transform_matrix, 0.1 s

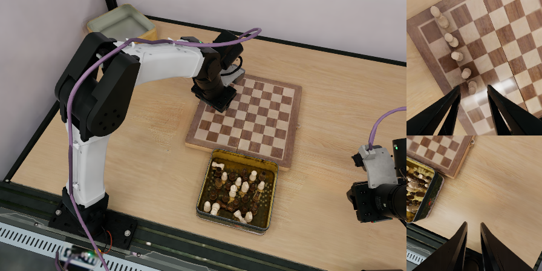R 176 -242 134, 37 17 -91, 42 -91 0, 20. L 391 99 56, 29 -15 -95, -42 -91 1, 41. Camera -119 6 725, 51 14 -85, 27 -96 0
right matrix: 0.830 0.419 0.368 0.176 0.382 -0.908 0.172 -0.242 0.407 -0.002 -0.914 0.134; gripper: 0.020
left matrix: 0.860 -0.423 0.286 0.391 -0.396 -0.906 -0.148 0.099 0.322 0.014 -0.947 0.056; gripper: 0.041

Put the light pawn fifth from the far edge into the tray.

right matrix: 0.829 0.420 0.369 0.176 0.383 -0.908 0.173 -0.241 0.407 -0.002 -0.913 0.134; gripper: 0.019
left matrix: 0.862 -0.417 0.288 0.393 -0.396 -0.909 -0.129 0.103 0.316 -0.003 -0.949 0.049; gripper: 0.042
